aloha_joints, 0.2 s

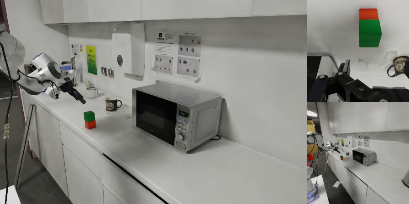R joints 36 5 0 -117 -39 147 67, 569 371 180, 59 1 -80, 0 100 1, 87. Camera 89 -783 571, 64 70 -31, 74 -67 2
[0.636, 0.083, 0.008, -2.044, -0.688, 2.557, 1.167, 0.99]

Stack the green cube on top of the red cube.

[0.636, 0.083, 0.010, -2.053, -0.666, 2.542, 1.145, 1.00]
